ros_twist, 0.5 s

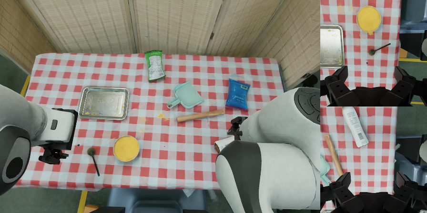R 331 -244 313, -2 1 -100, -100 0 2, 85. L 337 256 320, 3 0 -100, -100 0 -3, 85. Camera 231 -25 878, 37 1 -93, 4 -100 1

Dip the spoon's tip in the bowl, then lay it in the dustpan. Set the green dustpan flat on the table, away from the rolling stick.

right_twist: {linear: {x: 0.110, y: 0.063, z: -0.083}, angular: {x: 0.00, y: -0.01, z: 0.26}}
right_gripper: {position: 0.077}
left_twist: {linear: {x: -0.014, y: 0.005, z: -0.090}, angular: {x: 0.00, y: 0.01, z: 0.71}}
left_gripper: {position: 0.075}
